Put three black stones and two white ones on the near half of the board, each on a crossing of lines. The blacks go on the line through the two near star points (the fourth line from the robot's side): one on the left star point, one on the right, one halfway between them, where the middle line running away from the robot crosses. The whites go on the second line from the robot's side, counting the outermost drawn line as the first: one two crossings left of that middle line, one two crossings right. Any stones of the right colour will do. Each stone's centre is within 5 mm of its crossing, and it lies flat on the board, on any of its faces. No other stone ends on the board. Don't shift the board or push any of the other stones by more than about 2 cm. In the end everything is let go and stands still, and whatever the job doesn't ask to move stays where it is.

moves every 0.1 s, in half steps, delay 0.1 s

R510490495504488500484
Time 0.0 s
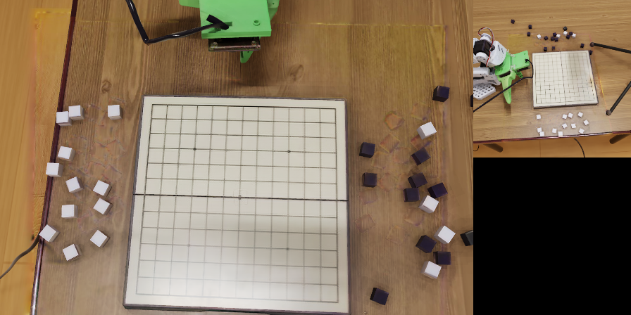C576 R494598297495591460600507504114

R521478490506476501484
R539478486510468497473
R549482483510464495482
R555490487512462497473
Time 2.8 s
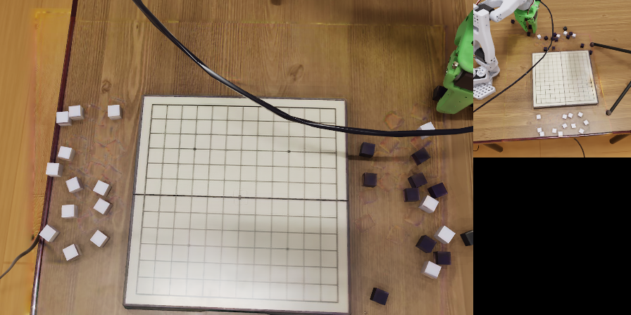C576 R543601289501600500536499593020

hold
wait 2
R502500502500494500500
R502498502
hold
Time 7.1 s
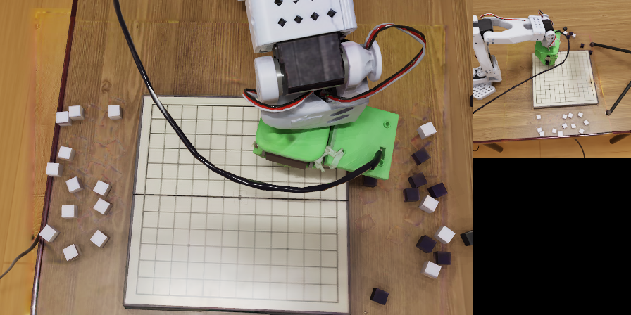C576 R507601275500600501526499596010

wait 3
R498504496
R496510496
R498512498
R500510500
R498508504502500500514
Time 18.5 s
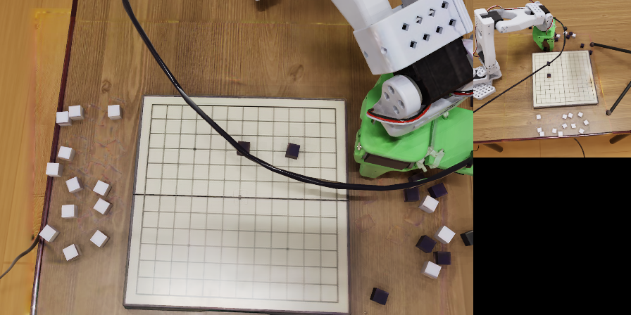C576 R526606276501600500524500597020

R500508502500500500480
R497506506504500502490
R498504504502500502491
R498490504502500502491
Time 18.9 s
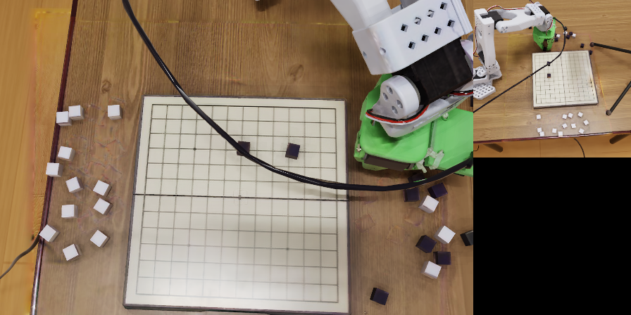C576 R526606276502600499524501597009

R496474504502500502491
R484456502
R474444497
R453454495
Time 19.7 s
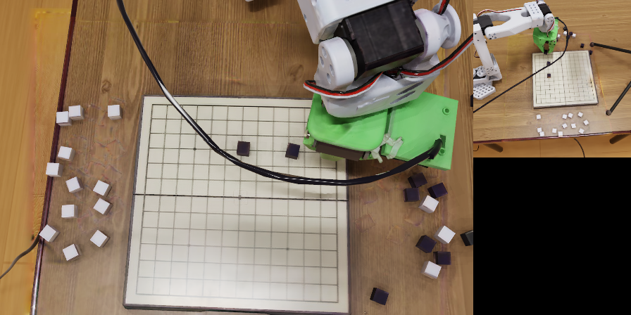C576 R513596275501600500524500597009

R448498499
R450498499
R436498498
R448500501
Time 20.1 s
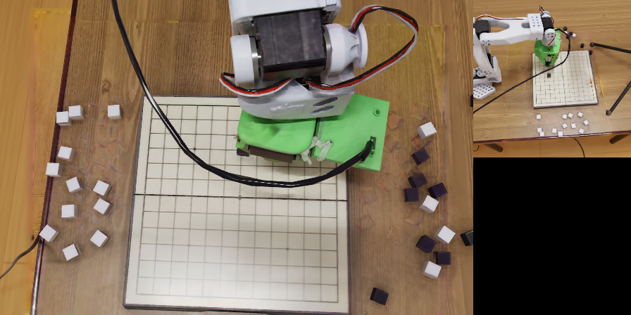C576 R501596275500600501524499597009

R456506500
R454510499
R456512500
R468510501
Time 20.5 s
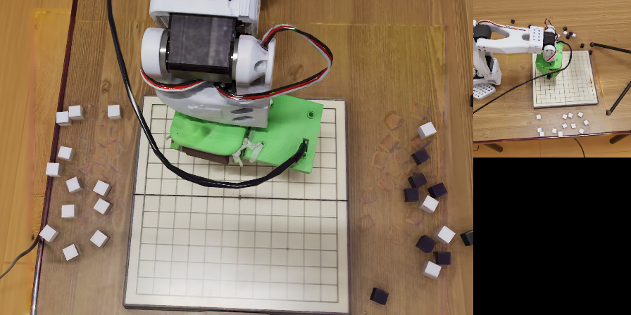C576 R492596275500600500525500597009

R478514502
R484518502500500500491
R488518505
R490516505504500500491
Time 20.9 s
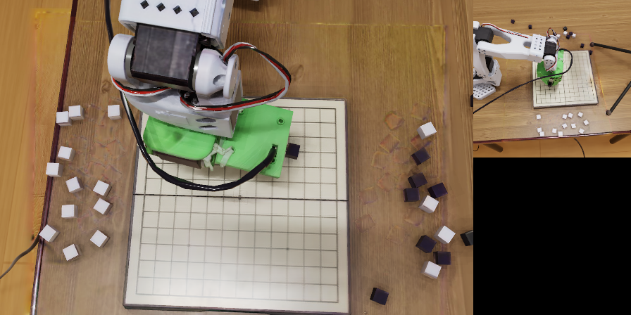C576 R488599275500600500525500597009

R490516505
R490512503
R496504500
R502496498498498500491
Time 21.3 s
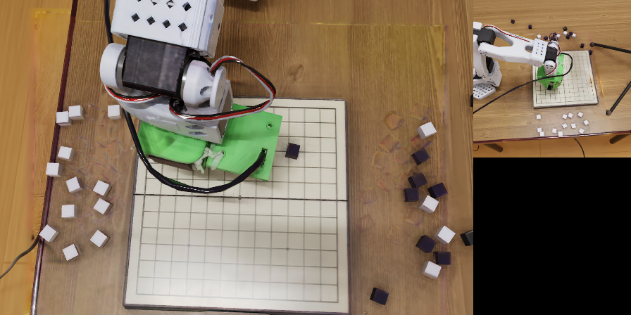C576 R487601275500600501526498597009

hold
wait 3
R506508499498496500491
R510514501500492500491
R508514503500494500491
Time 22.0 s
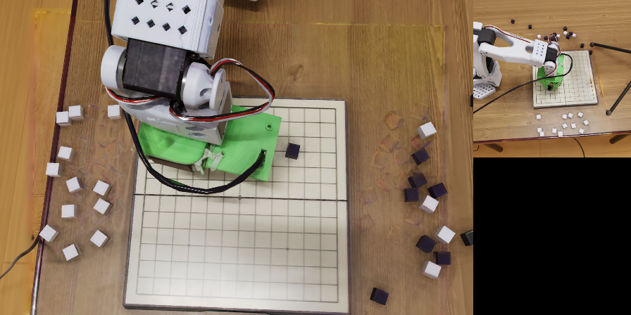C576 R488602275500600501525499597009

R504510500
R502506502502498500514
R502502500500498500511
R502502502500498500509
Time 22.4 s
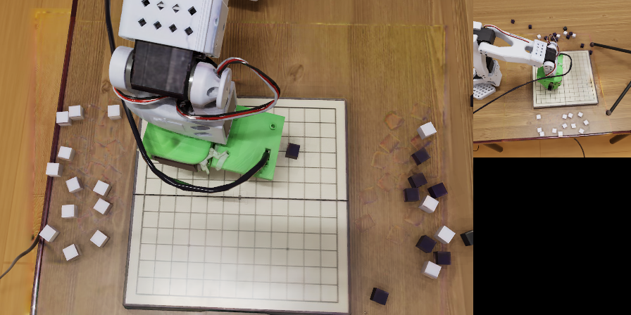C576 R488602275500600499524501597018

R502502504
R501488506
R496474504
R475472515502490500500
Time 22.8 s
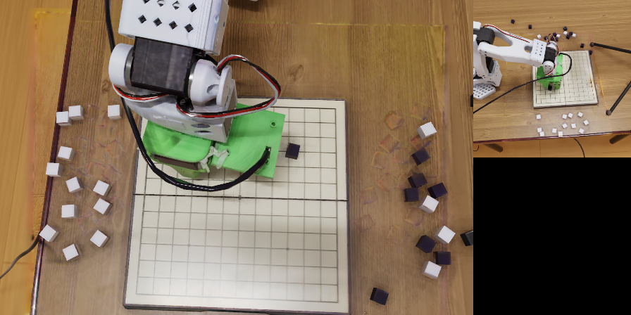C576 R488601276500600502523498597019

R454472521498484500500
R442482524498484500500
R440490526498482500500
R464496518500492500500
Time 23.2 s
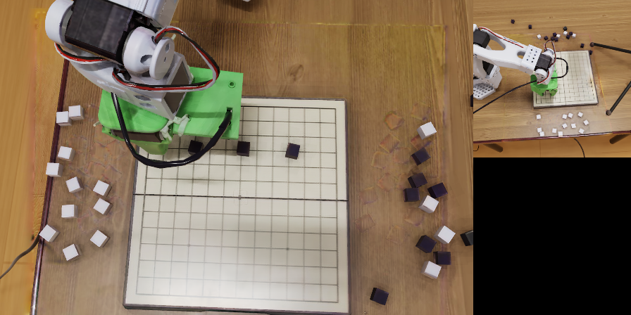C576 R478598281501600501507499600019

R471502515498492500500
R467506515498486500500
R466510517500490500500
R479508510500494500500
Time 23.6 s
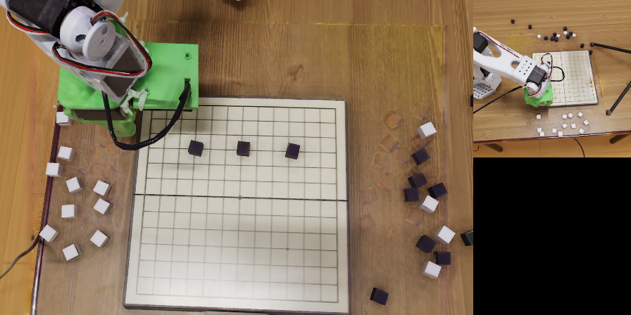C576 R472598283500600500499500600019

R487514509502496500500
R489518509502492500500
R491518511504494498500
R493516509502496498500
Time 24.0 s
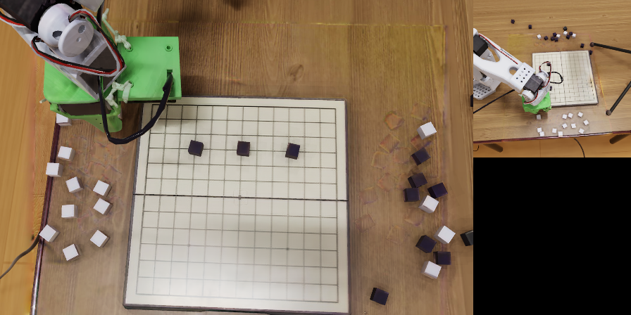C576 R469600285500600500494500600019

R493516509502496498500
R495512509
R498504502500496500500
R502498496
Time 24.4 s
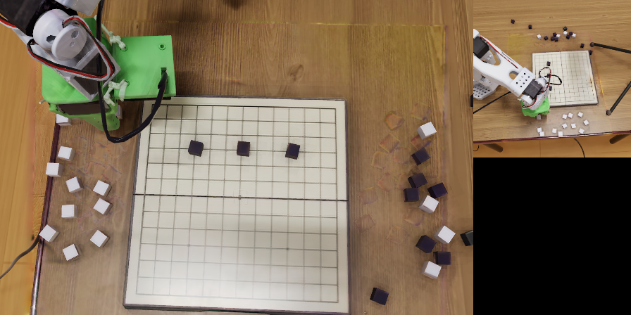C576 R469602285500600501492499600019

hold
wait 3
R498512502
R495522507
R497526506
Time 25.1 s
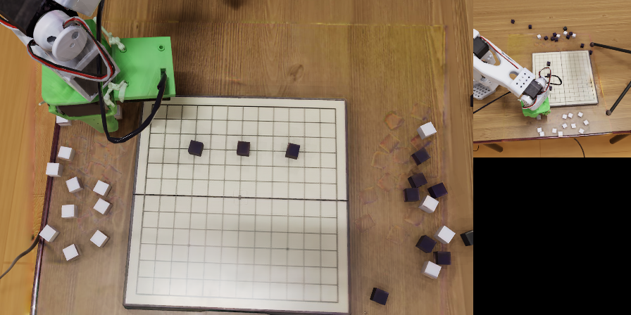C576 R468603285499600500491500600019

R501526506
R500520504
R500514502
R500510502502500500480
